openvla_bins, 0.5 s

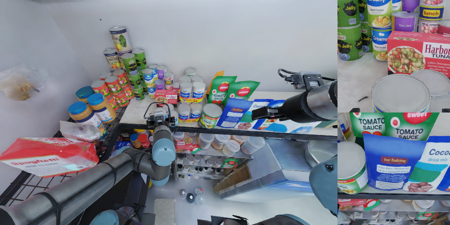R 361 21 410, 11 24 97, 99 2 -12, 88. L -47 27 638, -10 -34 93, 99 -14 6, 87. Camera 596, -5 -67 -74

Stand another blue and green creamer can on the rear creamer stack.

128 128 128 128 128 128 255 127 122 138 128 128 128 139
